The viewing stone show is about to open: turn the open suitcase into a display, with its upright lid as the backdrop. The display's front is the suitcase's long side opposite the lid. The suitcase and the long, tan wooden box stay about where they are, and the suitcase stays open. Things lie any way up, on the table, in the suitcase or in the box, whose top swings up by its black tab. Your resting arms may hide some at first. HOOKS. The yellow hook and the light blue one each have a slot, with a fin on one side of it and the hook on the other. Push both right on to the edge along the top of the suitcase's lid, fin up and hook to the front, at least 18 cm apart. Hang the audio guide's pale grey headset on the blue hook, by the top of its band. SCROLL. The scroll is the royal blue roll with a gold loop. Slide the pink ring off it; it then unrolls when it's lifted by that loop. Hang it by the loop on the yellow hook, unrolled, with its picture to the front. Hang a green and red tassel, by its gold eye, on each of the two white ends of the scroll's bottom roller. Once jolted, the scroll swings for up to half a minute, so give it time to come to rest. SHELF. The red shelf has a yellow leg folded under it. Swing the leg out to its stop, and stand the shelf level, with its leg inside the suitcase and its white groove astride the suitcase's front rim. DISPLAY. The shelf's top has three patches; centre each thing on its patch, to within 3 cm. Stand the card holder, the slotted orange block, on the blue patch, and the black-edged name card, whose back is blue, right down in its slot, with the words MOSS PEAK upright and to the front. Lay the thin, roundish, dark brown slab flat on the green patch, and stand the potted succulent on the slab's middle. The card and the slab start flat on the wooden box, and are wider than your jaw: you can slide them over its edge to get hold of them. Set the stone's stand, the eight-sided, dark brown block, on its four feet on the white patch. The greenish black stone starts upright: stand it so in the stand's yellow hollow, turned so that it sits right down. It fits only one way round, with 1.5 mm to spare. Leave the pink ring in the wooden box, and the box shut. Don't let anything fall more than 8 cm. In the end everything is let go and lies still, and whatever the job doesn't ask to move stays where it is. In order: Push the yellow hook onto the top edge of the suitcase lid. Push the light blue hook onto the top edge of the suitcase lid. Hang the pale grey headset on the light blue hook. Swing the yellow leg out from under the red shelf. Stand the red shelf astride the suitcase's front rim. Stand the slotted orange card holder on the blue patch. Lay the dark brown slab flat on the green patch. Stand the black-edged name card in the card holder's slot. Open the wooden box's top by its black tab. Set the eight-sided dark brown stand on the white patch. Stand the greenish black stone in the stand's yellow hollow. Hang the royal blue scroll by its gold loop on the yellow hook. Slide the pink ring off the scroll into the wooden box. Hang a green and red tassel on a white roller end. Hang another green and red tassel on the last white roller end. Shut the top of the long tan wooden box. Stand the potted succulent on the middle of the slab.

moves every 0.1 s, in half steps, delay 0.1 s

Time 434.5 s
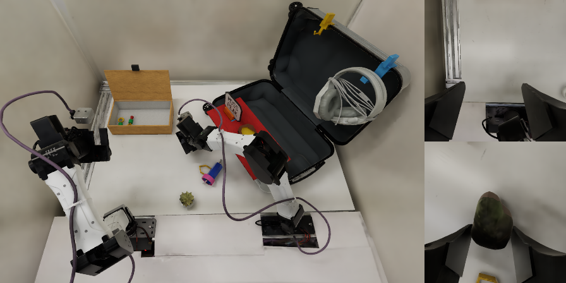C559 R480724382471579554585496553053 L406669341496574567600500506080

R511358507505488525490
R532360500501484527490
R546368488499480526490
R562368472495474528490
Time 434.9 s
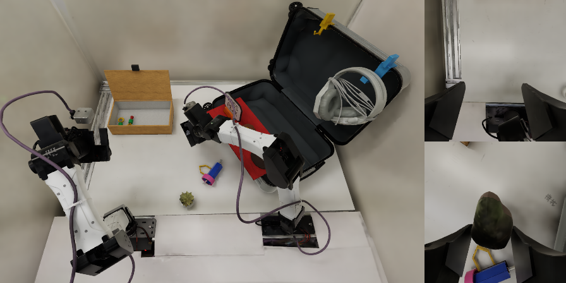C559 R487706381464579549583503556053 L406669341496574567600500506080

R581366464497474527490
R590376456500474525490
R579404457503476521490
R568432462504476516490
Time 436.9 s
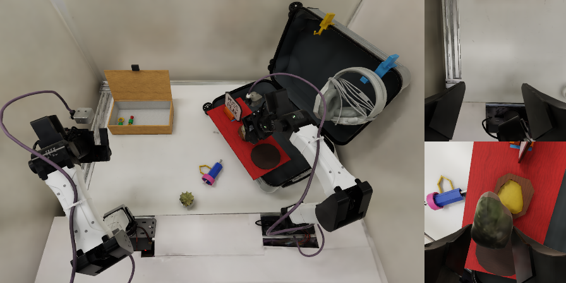C559 R540683370458578546578505563053 L406669341496574567600500506080

R504488544524500505490
R502486545524500505490
R500484544524500505490
R502482545525500507490
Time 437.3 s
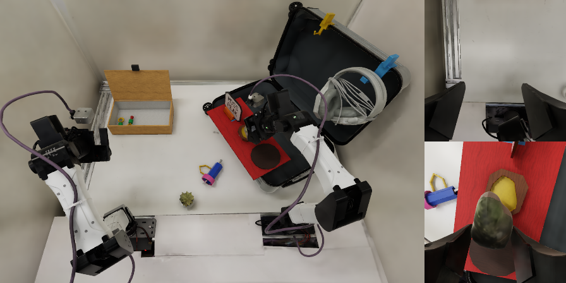C559 R542685371460579547579503562053 L406669341496574567600500506080

R499482542525500507490
R495480540523498508490
R488476536523496508490
R487474537521496509490
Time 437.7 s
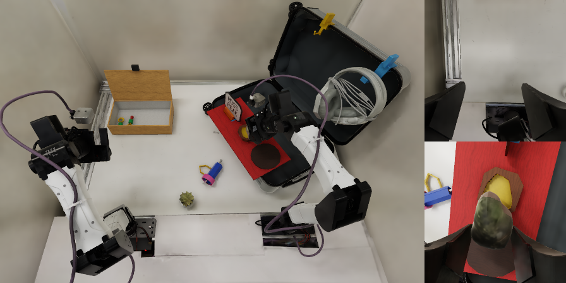C559 R543686371461579548579502561053 L406669341496574567600500506080

R487474537521498509490
R487474537521498509490
R487476535521498509490
R487478530518498508490
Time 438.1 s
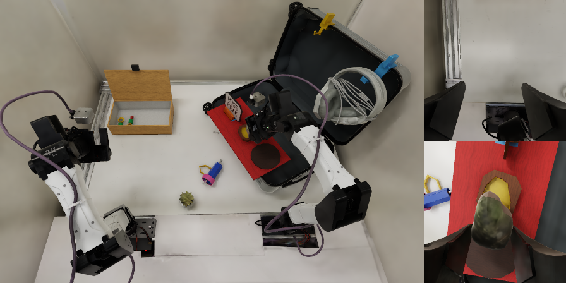C559 R543685373460577550579501561053 L406669341496574567600500506080

R489482522514498508490
R489484518510498506490
R493490511506498503490
R497496506
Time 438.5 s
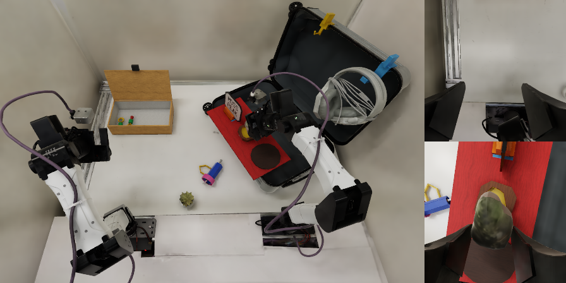C559 R542683376458572555579499562053 L406669341496574567600500506080

hold
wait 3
R493508504
R486512508498498501490
R483518514
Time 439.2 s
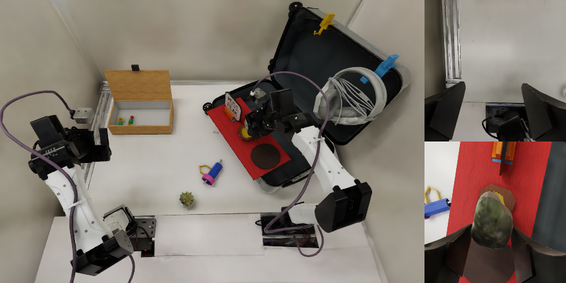C559 R542683376457572555578499562053 L406669341496574567600500506080

R483524519497498499490
R480528518
R481530515
R483530510
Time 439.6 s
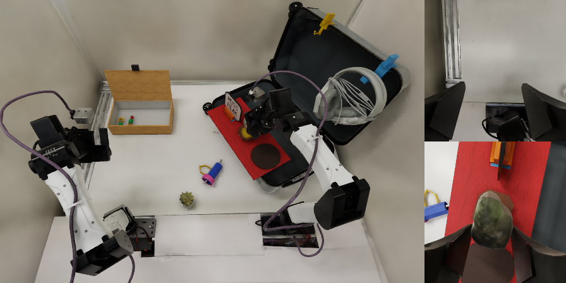C559 R541684379457571555578499562053 L406669341496574567600500506080

R485530506
R489534504
R489530504
R490522503
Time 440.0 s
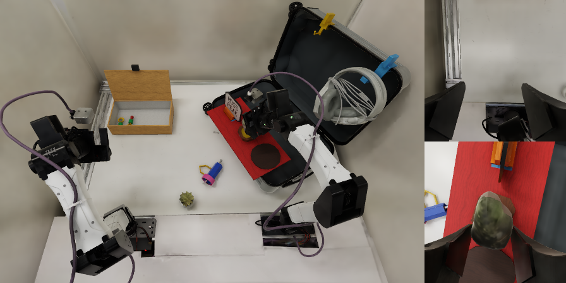C559 R540687379457571555578499563053 L406669341496574567600500506080

R490516503
R490516503
R491516500
R491516500
